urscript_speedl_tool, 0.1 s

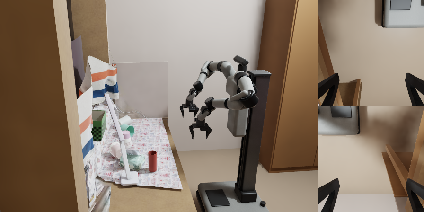R 232 818 2013, 0 100 -2, -99 0 -11, 89. L 269 831 1669, 0 100 1, 100 -1 8, 89. Base. Camera 930, 0 34 94, 100 0 0

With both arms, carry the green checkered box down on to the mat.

speedl(in_tool([0.004, 0.008, -0.018, 0.03, -0.05, -0.06]), a=5) # right
rq_move(116) # right
speedl(in_tool([0.046, -0.036, -0.029, 0.03, 0.23, 0.00]), a=5) # left
rq_move(0) # left
set_base([0.000, 0.000, 0.00])
